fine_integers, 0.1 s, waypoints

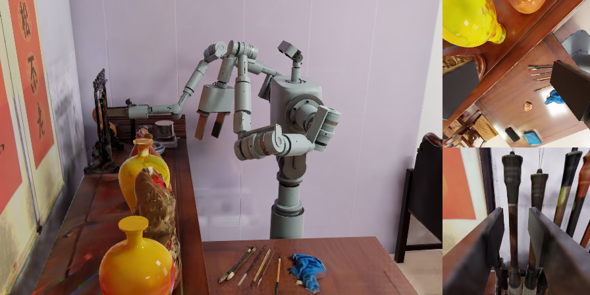R 828 -145 529, 100 1 -1, 1 -100 0, 28. L 417 404 584, 28 1 -96, -66 -73 -20, 88. Camera 521 1836 1059, -10 -93 -34, -99 11 0
82832,-14530,52938,-22232,-109,-22052,2833,41722,40400,58426,-27937,11041,-3925,8756

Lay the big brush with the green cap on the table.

82871,-14547,52823,-22206,-79,-22089,2736,41706,40449,58428,-27916,11038,-3900,8756
